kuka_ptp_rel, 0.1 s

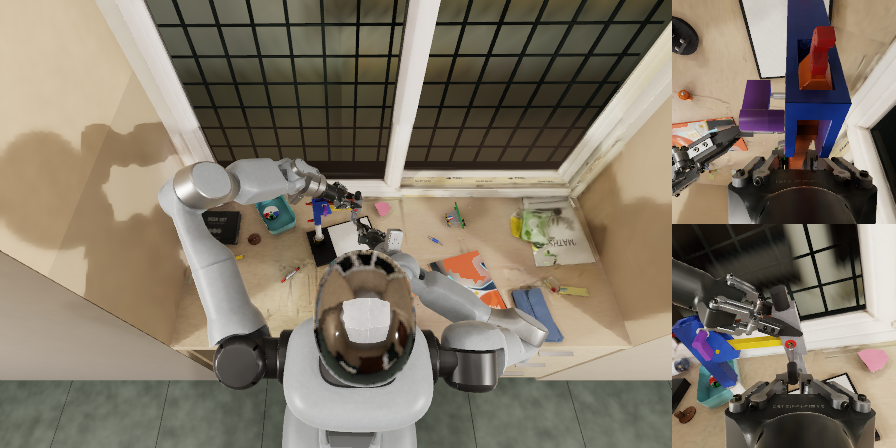R joints -45 50 -23 127 80 -17 56, 486 -30 218, 80 33 -50, 17 -92 -34, 13. L joints 130 68 -58 -86 79 5 -30, 557 -27 235, 14 -69 -71, 98 21 0, 25. Camera -151 26 1309, 50 2 -86, 0 -100 -2

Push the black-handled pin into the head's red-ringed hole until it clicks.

R: PTP_REL {A1 0.04, A2 -0.28, A3 0.18, A4 0.13, A5 0.27, A6 -0.29, A7 -0.31}
R: GRIP(0.0)
L: GRIP(0.0)
